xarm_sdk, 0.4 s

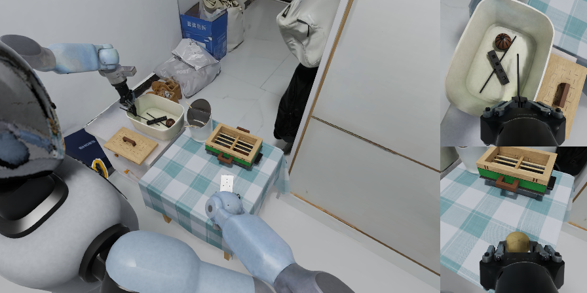R 417 -148 66, 51 24 -82, 43 -90 0, 46. L 548 432 98, -1 -20 -98, -92 -38 9, 4. Camera -26 -387 1001, 53 33 -78, 52 -86 0
right.set_servo_cartesian([417.4, -147.7, 66.2, -180.0, -34.5, 25.3])
right.set_gripper_position(376)
left.set_servo_cartesian([548.2, 432.3, 97.6, 174.7, -10.5, -66.7])
left.set_gripper_position(30)

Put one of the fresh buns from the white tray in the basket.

right.set_servo_cartesian([467.7, -118.7, 105.5, -180.6, -35.1, 27.4])
right.set_gripper_position(322)
left.set_servo_cartesian([558.5, 419.6, 104.2, 177.1, -20.1, -78.9])
left.set_gripper_position(0)
